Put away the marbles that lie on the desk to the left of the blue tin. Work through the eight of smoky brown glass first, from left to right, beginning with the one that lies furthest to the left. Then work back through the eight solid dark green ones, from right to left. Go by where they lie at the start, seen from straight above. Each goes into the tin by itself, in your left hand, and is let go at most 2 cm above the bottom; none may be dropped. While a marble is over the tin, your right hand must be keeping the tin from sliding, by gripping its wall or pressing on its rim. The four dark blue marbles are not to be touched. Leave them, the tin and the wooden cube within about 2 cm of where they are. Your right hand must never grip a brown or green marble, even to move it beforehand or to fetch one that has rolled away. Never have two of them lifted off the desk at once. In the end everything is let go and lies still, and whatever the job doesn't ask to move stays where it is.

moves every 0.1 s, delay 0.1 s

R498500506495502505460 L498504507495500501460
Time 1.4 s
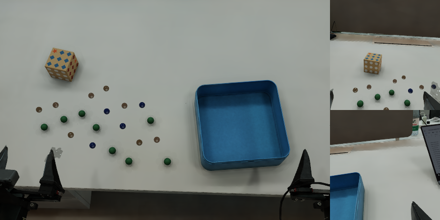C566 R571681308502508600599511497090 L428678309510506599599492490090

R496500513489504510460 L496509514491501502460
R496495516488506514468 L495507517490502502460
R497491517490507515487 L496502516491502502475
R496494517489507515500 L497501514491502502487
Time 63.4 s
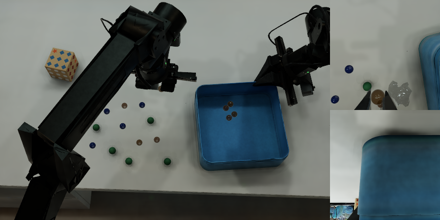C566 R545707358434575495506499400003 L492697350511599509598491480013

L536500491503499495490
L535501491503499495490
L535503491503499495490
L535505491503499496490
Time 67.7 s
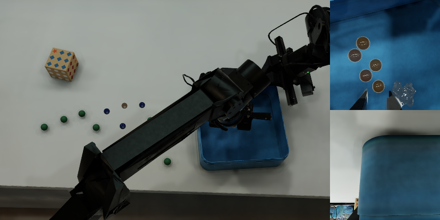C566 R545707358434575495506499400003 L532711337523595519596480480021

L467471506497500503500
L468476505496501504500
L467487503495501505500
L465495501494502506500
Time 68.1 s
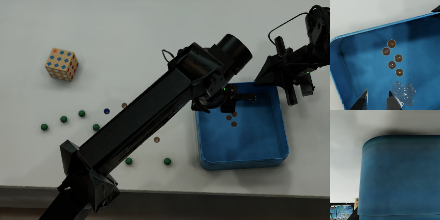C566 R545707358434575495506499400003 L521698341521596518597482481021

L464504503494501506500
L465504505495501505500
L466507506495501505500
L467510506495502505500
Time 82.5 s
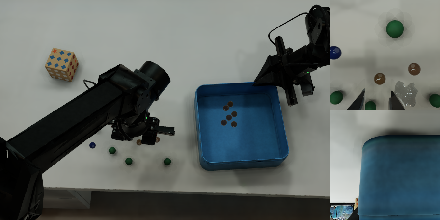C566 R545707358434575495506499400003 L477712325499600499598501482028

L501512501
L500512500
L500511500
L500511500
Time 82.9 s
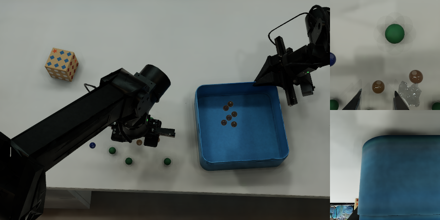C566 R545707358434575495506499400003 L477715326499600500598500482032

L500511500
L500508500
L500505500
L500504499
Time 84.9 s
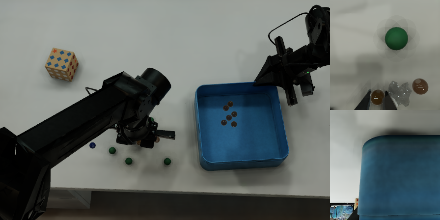C566 R545707358434575495506499400003 L477718326499600499598501482013

L516464502501500498490
L524461501502500497490
L529464501502499496490
L529470500502499496490
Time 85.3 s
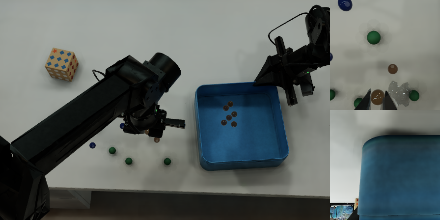C566 R545707358434575495506499400003 L484705328503600502598498481013

L528478501502499497490
L530482502502499497490
L532489502502499496490
L533494502502499496490
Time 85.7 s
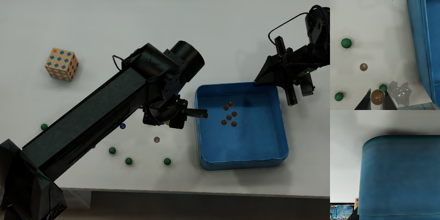C566 R545707358434575495506499400003 L496696329508599506598494480013

L535500503503499496490
L535505504503499496490
L534511504503499496490
L533514506504499495490
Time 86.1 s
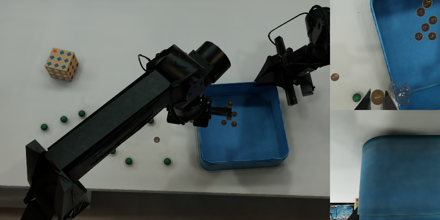C566 R545707358434575495506499400003 L509696330513599509597489480013

L531519506504499495490
L530521506504499496490
L527523506503498497490
L524521506503499498490
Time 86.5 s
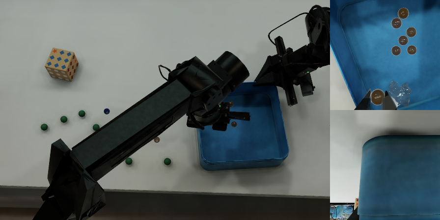C566 R545707358434575495506499400003 L519704332517598512597486480013

L518515505503499498490
L514511505
L513509505
L512510504
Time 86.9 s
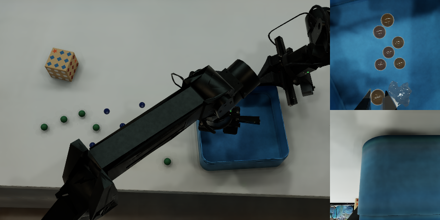C566 R545707358434575495506499400003 L525711333519597514597484480013

L509509502
L507506501
L507505502
L507505502
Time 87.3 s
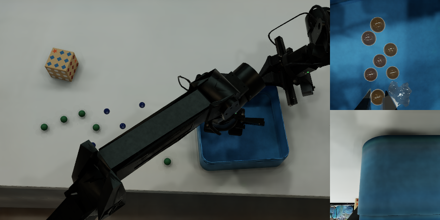C566 R545707358434575495506499400003 L528714333519597514597484480013

L506506502
L505505501
L503503501
L502500501
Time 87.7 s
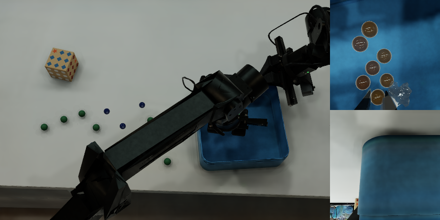C566 R545707358434575495506499400003 L530716334519597514597484480013

hold
hold
hold
hold
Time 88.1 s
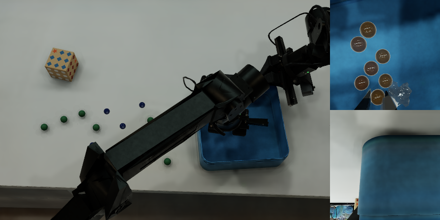C566 R545707358434575495506499400003 L530716334519597514597484480013

hold
hold
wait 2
L500500500500500500514
L500500500500500500508
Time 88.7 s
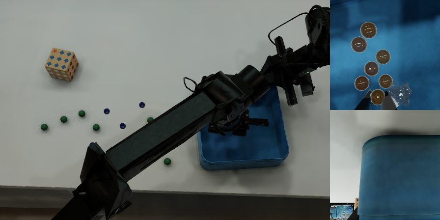C566 R545707358434575495506499400003 L531716334518597515597485480014

L500500500500500500505
hold
hold
hold
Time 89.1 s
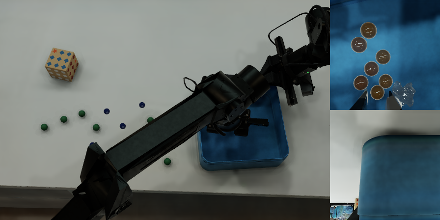C566 R545707358434575495506499400003 L531716334518597515597485480021

hold
L496490499
L491478499
L480467497499500501500
L472460497498500502500
L469465496497500503500
L467473494495500505500
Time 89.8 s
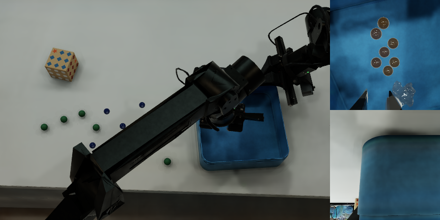C566 R545707358434575495506499400003 L524705333517598514597486481021

L466482493495501505500
L466488492494501506500
L467497493495501505500
L467506493494501505500
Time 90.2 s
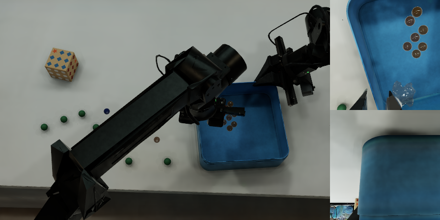C566 R545707358434575495506499400003 L512700332510599509598492483021

L469511494495501505500
L472513496496501504500
L473513496496501503500
L475512497497501502500
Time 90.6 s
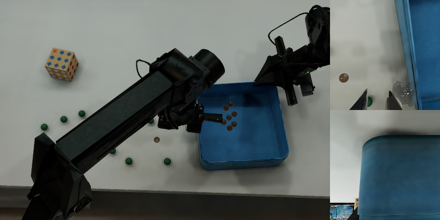C566 R545707358434575495506499400003 L500705329502600502599498483021

L481507498498501502500
L485505498
L487505497
L487504498
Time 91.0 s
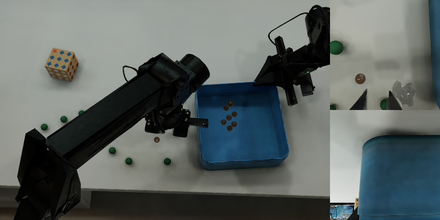C566 R545707358434575495506499400003 L494709328499600499598501483021

L490502500
L491501500
L492502499
L491502499499501501500
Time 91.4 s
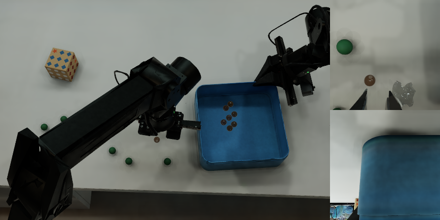C566 R545707358434575495506499400003 L490711328499600499598500483021

L491501499
L492501498
L494500498
L497498499
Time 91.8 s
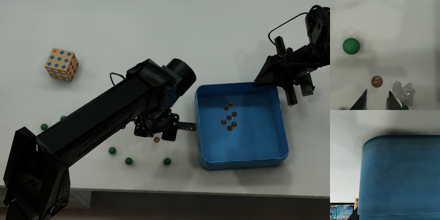C566 R545707358434575495506499400003 L488713327499600498598501482021

L498497500
L498497499
L498497499
L498497499
L498498499
L498499499
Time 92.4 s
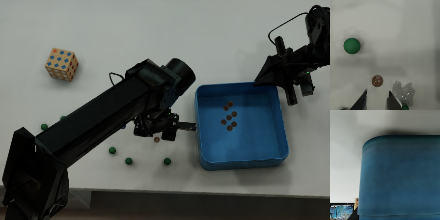C566 R545707358434575495506499400003 L488712327499600499598501482021

hold
hold
hold
hold
L500506500500500500512
